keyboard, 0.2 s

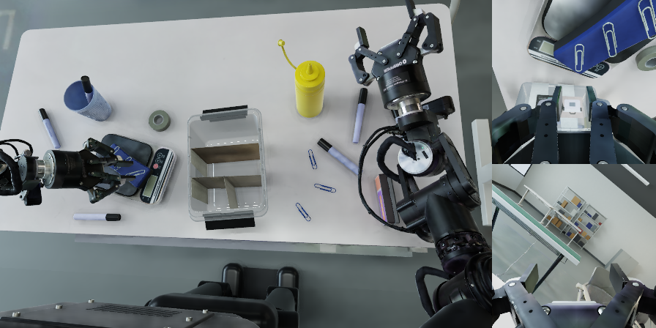R 148 585 416, -15 -6 99, 78 -62 8, 87. L -387 737 190, 55 82 15, -23 -2 97, 30. Camera 851, -16 95 25, 99 16 0

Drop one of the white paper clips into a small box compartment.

L> f5 s3 k1 x1
